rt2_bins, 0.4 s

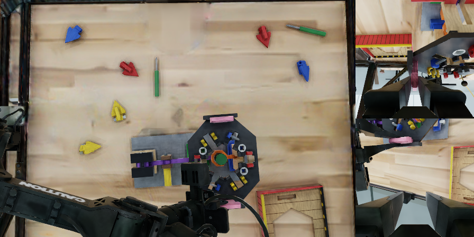R -216 -153 273, 5 41 -91, 4 -91 -41, 33. L -136 -70 202, 5 -70 -71, 100 7 0, 10. Camera 3 -4 870, 5 3 -100, 0 -100 -3

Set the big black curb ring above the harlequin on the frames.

0 128 128 128 128 128 128 148 128 128 122 128 128 128 255
